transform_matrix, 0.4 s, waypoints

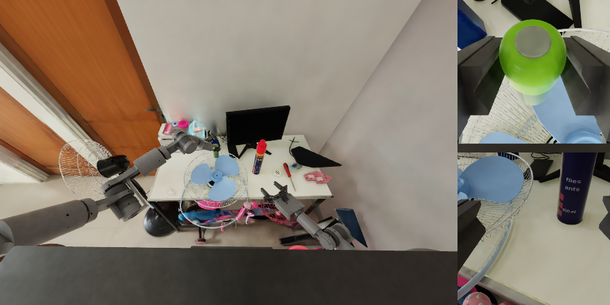R 518 -201 155, 83 44 -34, 46 -89 0, 74. L 769 101 190, 50 -38 -78, -60 -80 0, 35. Base. Camera 106 2 929, 64 2 -76, 1 -100 -1
right matrix: 0.300 0.464 0.833 0.518 0.153 -0.886 0.438 -0.201 0.942 -0.004 -0.337 0.155; gripper: 0.074
left matrix: 0.623 -0.599 0.503 0.769 -0.463 -0.801 -0.380 0.101 0.631 0.004 -0.776 0.190; gripper: 0.035
base: 0.000 0.000 0.000

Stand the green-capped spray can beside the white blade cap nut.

right matrix: 0.300 0.463 0.834 0.518 0.152 -0.886 0.437 -0.201 0.942 -0.004 -0.336 0.154
left matrix: 0.438 -0.824 0.360 0.663 -0.633 -0.567 -0.527 -0.069 0.638 0.003 -0.770 0.180; gripper: 0.000
base: 0.000 0.000 -0.004
